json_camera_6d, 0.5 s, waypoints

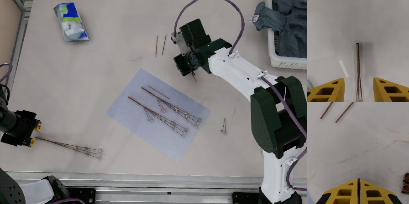R 106 -136 909, -19 -6 98, 87 -47 14, 1. L -373 103 826, 9 37 93, 27 -90 33, 28. Camera 856, -4 -35 -93
{"right": {"position": [0.106, -0.136, 0.909], "rotation": [-0.455, -0.880, -0.137, 0.871, -0.472, 0.139], "gripper": 0.001}, "left": {"position": [-0.373, 0.103, 0.826], "rotation": [-0.958, -0.223, 0.180, 0.273, -0.902, 0.334], "gripper": 0.028}}

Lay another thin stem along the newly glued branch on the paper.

{"right": {"position": [0.036, -0.105, 0.873], "rotation": [-0.581, -0.781, -0.230, 0.754, -0.622, 0.209], "gripper": 0.000}, "left": {"position": [-0.373, 0.103, 0.826], "rotation": [-0.958, -0.223, 0.180, 0.273, -0.902, 0.334], "gripper": 0.028}}
